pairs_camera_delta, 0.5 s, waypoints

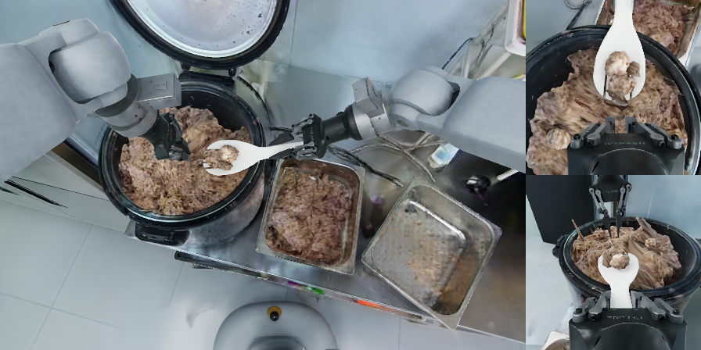R 23 -55 628, -83 24 51, -1 -92 40, 31. L -164 -42 626, 19 30 93, 11 94 -32, 16. Camera 876, 0 -40 -91

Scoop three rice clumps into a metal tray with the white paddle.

R: position x=-6 y=+8 z=-11 rotation rx=+0.1 ry=+2.0 rz=-0.8 grip=-31 | L: position x=-17 y=+14 z=-3 rotation rx=-0.2 ry=-0.1 rz=+0.1 grip=+1
